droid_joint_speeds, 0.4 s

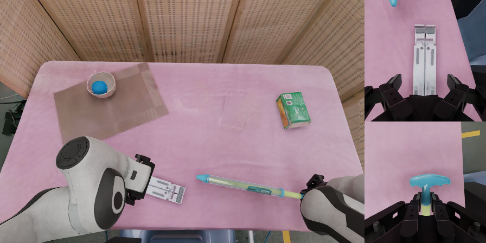R joints -12 -4 -20 -164 -7 159 27, 307 -430 74, -2 0 -100, -99 12 2, 17. L joints -12 -10 -7 -165 -36 151 70, 317 116 94, -8 -25 -96, -98 22 2, 85. Camera 275 -8 762, 37 2 -93, 7 -100 1

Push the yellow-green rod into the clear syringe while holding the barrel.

[-0.04, 0.22, -0.15, 0.09, 0.25, 0.12, -0.55, 1.00, 0.00, 0.01, 0.00, 0.00, 0.00, 0.00, 0.00, 0.00]
